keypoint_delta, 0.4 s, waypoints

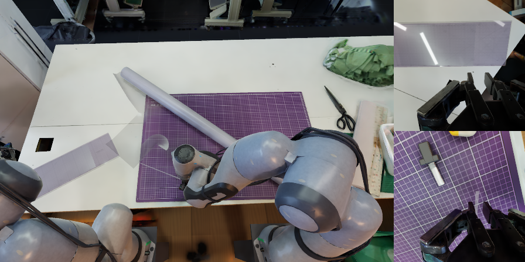R -40 1023 259, 0 100 0, -35 0 -94, 22. L -759 861 295, 0 100 0, -86 1 -51, 27. Camera 1056, 0 89 45, 100 0 0

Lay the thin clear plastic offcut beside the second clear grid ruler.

R493515500502500504499500496 L500500500504500502496500498
